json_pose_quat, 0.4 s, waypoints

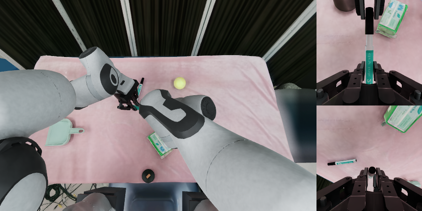R 415 17 171, 23 51 -83, -91 41 -1, 15. L 457 106 129, -20 -39 -90, -90 44 1, 15. Camera 163 -14 881, 37 1 -93, 5 -100 1
{"right": {"position": [0.415, 0.017, 0.171], "rotation": [0.247, -0.522, 0.802, 0.155], "gripper": 0.015}, "left": {"position": [0.457, 0.106, 0.129], "rotation": [0.194, 0.518, -0.825, 0.114], "gripper": 0.015}}

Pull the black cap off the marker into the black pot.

{"right": {"position": [0.409, -0.078, 0.168], "rotation": [0.169, -0.581, 0.789, 0.106], "gripper": 0.000}, "left": {"position": [0.457, 0.125, 0.124], "rotation": [0.181, 0.509, -0.834, 0.110], "gripper": 0.000}}
